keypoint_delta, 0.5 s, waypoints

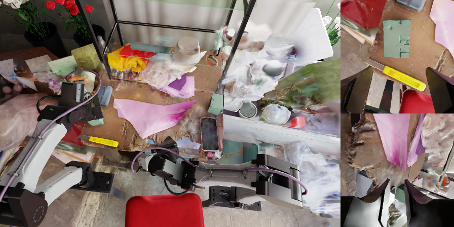R 7 756 271, -33 50 80, -6 -86 51, 23. L -329 720 373, -15 79 59, 97 1 24, 85. Camera 864, 2 88 47, 100 -2 0

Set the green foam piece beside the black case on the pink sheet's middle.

R513496501495505494495498500 L496499496510510487501509489
